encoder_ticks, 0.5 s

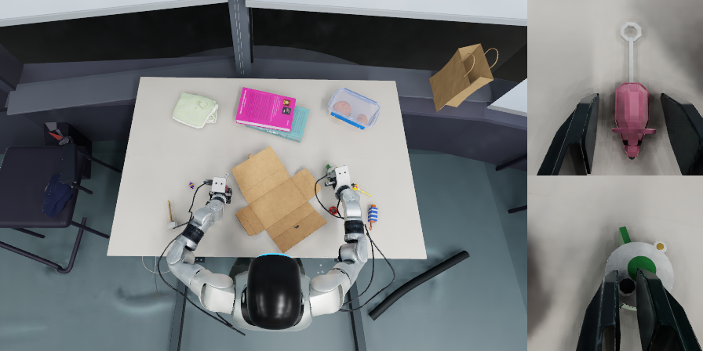R joints -46 -43 18 36 38 31 17, 430 -249 42, 78 17 -60, 22 -98 0, 10. L joints -39 54 -36 3 -80 36 30, 372 185 12, 70 -6 -72, -8 -100 0, 43. Camera 57 32 1079, 33 -1 -94, 2 -100 1
1529,1554,2255,2457,2478,2398,2246,10,1607,2662,1641,2082,1139,2462,2387,43

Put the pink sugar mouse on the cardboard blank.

1529,1556,2256,2458,2478,2398,2246,4,1606,2665,1639,2083,1143,2462,2377,9
